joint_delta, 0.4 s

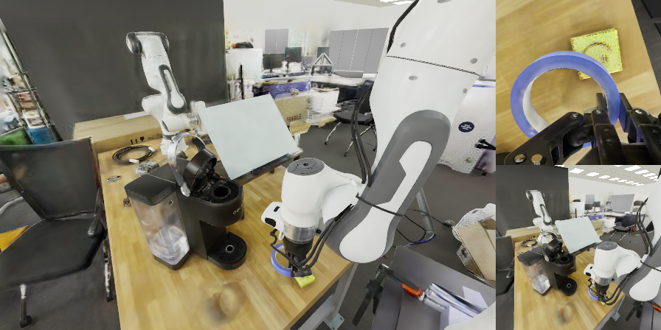R joints -19 16 23 -154 -27 167 -25, 384 71 68, -2 0 -100, -81 59 2, 17. Camera 243 395 617, 59 -63 -51, -74 -67 -3

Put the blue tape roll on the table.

R398454512435494539334483
